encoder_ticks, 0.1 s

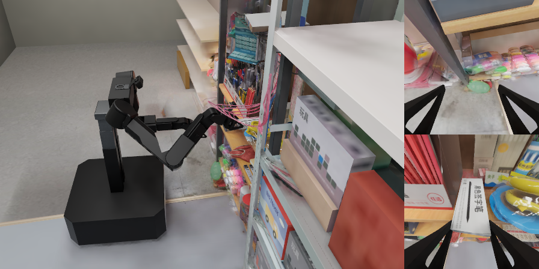R joints -56 30 37 -93 -40 -27 61, 743 -211 301, 89 12 -44, 13 -99 0, 64. L joints 5 -7 0 85 1 0 -33, 605 261 -62, 84 7 -54, 1 -99 -12, 99. Torso joints 220. Base. Camera 371 -1813 1341, 9 82 -56, 99 -10 0
1409,2386,2470,996,1597,1740,2747,64,2107,1963,2045,3019,2055,2051,1669,99,220,0,0,2048

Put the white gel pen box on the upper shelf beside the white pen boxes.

1412,2386,2471,996,1597,1740,2747,23,2107,1963,2045,3019,2055,2051,1669,99,220,0,0,2048
